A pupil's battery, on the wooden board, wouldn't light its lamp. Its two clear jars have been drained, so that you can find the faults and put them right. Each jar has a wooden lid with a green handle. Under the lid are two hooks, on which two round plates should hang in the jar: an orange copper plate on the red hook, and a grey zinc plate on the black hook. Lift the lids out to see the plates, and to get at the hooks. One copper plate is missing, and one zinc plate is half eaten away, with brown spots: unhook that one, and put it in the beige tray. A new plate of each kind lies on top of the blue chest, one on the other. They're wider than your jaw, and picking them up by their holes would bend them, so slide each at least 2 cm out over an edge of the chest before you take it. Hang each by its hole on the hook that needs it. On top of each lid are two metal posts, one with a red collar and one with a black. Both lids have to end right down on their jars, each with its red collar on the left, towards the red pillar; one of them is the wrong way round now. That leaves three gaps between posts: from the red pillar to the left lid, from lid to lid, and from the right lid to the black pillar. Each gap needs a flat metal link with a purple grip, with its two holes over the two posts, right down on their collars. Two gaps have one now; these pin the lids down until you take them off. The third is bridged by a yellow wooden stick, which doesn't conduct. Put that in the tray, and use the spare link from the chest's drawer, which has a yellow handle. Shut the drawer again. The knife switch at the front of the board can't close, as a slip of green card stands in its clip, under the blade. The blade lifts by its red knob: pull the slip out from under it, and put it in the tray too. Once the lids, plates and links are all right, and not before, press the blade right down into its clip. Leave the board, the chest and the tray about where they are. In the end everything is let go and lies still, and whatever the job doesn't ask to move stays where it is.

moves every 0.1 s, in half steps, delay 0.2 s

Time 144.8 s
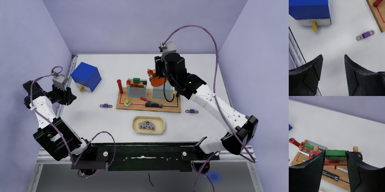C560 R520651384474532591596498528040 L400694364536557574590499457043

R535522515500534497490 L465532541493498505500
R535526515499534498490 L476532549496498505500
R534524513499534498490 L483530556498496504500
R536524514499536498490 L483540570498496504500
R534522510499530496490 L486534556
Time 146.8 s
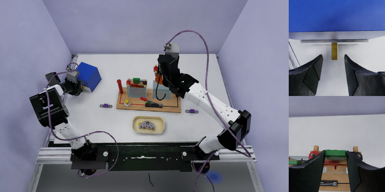C560 R529656388506529595600499494040 L394724394529564571592503460043

L509514509
L506510505497500495500
R500496500 L504504502
R498494501 L503502500
R498494501 L503502500
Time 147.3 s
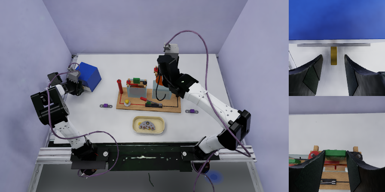C560 R530657388506531595600497494040 L394727395529564571592503460043

R498494501 L504504499
R498494501 L504502499
R498494501
R498494501 L504498499
R498494501 L503498498
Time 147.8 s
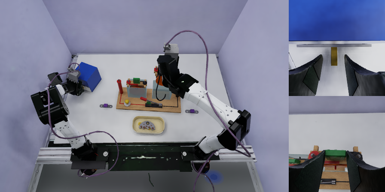C560 R530657388506531595600497494040 L394727396529565571592502461043

R498494501 L505502497
R498496501 L505502497
L503502498
hold
hold
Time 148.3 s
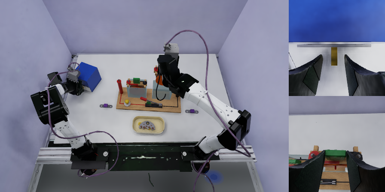C560 R530656388506531595600497494040 L394727395529565570592501461043

hold
hold
R499516498504498502490 L503498500502500499460
R500534497505500504490 L501498502500500500460
R502564496507500507490 L500500500500500500469
R508588490507500507490 L498500501500498500490
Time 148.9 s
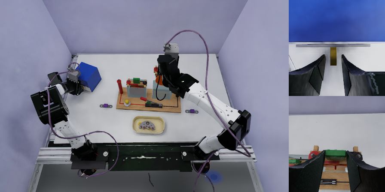C560 R529657388506530595600498494040 L395727395530565570592501460021

R509572489511500509490 L498500501500498500490
R508556490516500513490 L498500501500498500490
R504542495521500519490
R504528495521500519490 L492500489
R504520495519500516490 L484500477
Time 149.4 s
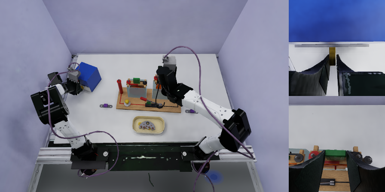C560 R531675387506531595600497494040 L395727395530565570592500460011

R502500496515500514490 L478500462
R500488497514500512490 L478500447
R502484496511500509490 L473500433
R505490494507500507490 L470502426
R506494491506500505490 L471502427
